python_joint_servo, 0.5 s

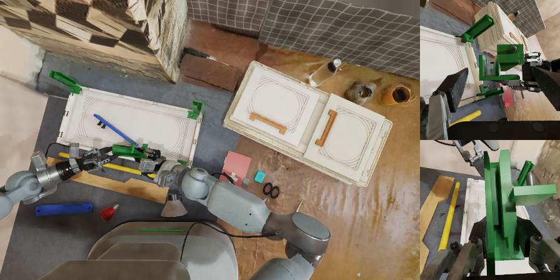R joints -44 49 -43 101 11 -1 -2, 337 105 243, 38 83 -40, 92 -28 29, 31. L joints 41 -15 47 -96 -96 -1 40, 338 162 280, 39 -86 -33, -39 -48 79, 80. Camera 303 -199 1137, 9 2 -100, 0 -100 -2
right.servo_j([-0.775, 0.858, -0.753, 1.771, 0.200, -0.024, -0.043])
right.gripper.move(0.031)
left.servo_j([0.718, -0.267, 0.812, -1.677, -1.682, -0.013, 0.697])
left.gripper.move(0.080)

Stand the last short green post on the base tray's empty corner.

right.gripper.move(0.000)
left.servo_j([0.707, -0.299, 0.811, -1.671, -1.674, -0.006, 0.664])
